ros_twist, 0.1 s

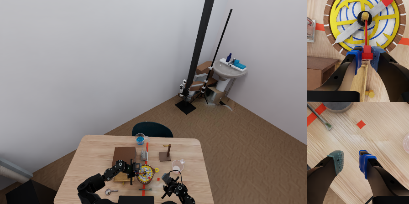R 194 -158 145, 35 35 -87, 73 -69 2, 24. L 266 46 143, 9 -52 -85, -99 -13 -2, 13. Camera -54 -70 1204, 71 1 -71, 2 -100 1

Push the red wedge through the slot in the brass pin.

right_twist: {linear: {x: 0.000, y: 0.000, z: 0.000}, angular: {x: 0.00, y: 0.00, z: 0.00}}
right_gripper: {position: 0.024}
left_twist: {linear: {x: -0.001, y: 0.001, z: -0.010}, angular: {x: -0.17, y: 0.00, z: 0.05}}
left_gripper: {position: 0.000}
